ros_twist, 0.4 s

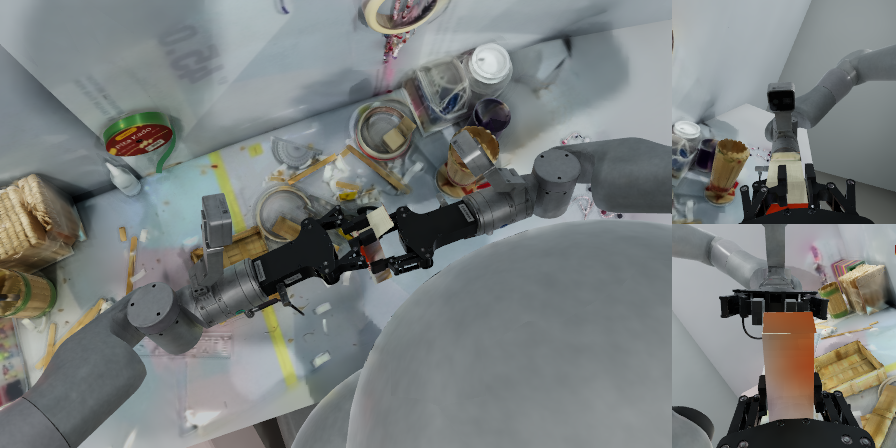R 235 -27 169, -2 100 3, 92 3 -40, 38. L 253 -8 237, 8 -99 10, -89 -3 46, 17. Camera 118 71 905, 22 -8 -97, -33 -94 0

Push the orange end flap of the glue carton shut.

right_twist: {linear: {x: 0.021, y: 0.001, z: -0.016}, angular: {x: -0.16, y: 0.15, z: -0.19}}
right_gripper: {position: 0.000}
left_twist: {linear: {x: 0.014, y: 0.073, z: 0.000}, angular: {x: 0.09, y: 0.22, z: 0.32}}
left_gripper: {position: 0.008}
